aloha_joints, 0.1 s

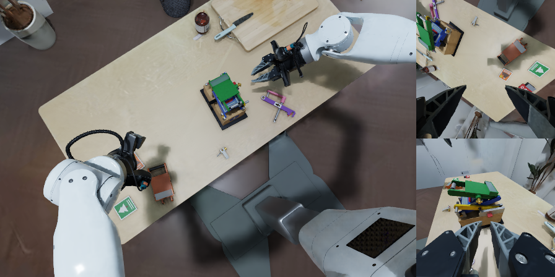R joints -2 -42 -29 -77 71 -3 38, 507 -100 133, 23 77 -59, 96 -30 -1, 14. L joints -51 -25 60 -92 -1 -37 -50, 463 339 246, 25 -20 -95, -51 80 -31, 77. Camera 304 207 903, 14 -9 -99, -52 -85 0
[-0.885, -0.443, 1.048, -1.611, -0.017, -0.654, -0.875, 0.98, -0.029, -0.734, -0.499, -1.340, 1.237, -0.044, 0.662, 0.18]

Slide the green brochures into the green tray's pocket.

[-0.875, -0.399, 1.036, -1.550, 0.154, -0.864, -0.779, 0.99, -0.029, -0.734, -0.499, -1.340, 1.237, -0.044, 0.662, 0.17]
